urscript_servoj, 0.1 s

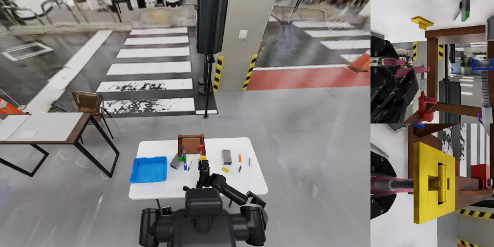R joints -22 -30 54 -106 -59 20 -59, 519 -80 144, 85 0 -53, 0 -100 0, 26. L joints -15 5 -76 -74 129 -54 -33, 457 -73 114, 97 -24 0, 0 0 100, 9. Camera -84 47 1376, 65 1 -76, -2 -100 -3
servoj([-0.3835, -0.5235, 0.9410, -1.8571, -1.0251, 0.3425, -1.0280]) # right
rq_move(192) # right
servoj([-0.2638, 0.0960, -1.3180, -1.2885, 2.2582, -0.9400, -0.5702]) # left
rq_move(233) # left

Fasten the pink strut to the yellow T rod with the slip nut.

servoj([-0.3850, -0.5239, 0.9401, -1.8571, -1.0268, 0.3435, -1.0269]) # right
rq_move(255) # right
servoj([-0.2628, 0.0992, -1.3187, -1.2949, 2.2555, -0.9421, -0.5668]) # left
rq_move(201) # left
